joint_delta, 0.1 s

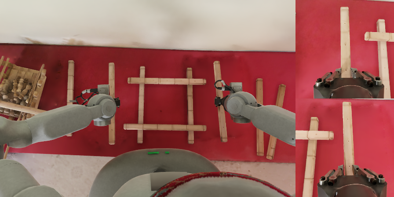R joints -13 38 -62 90 105 -21 40, 443 -269 92, 34 0 -94, 4 -100 2, 20. L joints 14 -42 64 -93 -111 10 -49, 427 215 94, 34 3 -94, 7 -100 -1, 22. Camera 114 47 1247, 27 1 -96, 2 -100 0

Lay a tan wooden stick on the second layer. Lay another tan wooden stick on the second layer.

R498526505513512509530481 L513471477500508504479478
